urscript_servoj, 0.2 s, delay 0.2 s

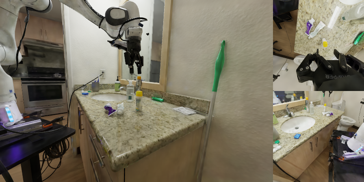R joints -52 17 -6 -99 -5 121 45, 337 -572 216, -3 -13 -99, 98 -22 0, 67. Camera -183 -800 200, 91 38 -15, 39 -92 3
servoj([-0.9083, 0.2928, -0.1100, -1.7218, -0.0813, 2.1063, 0.7917])
rq_move(61)

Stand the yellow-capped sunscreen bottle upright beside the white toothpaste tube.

halt
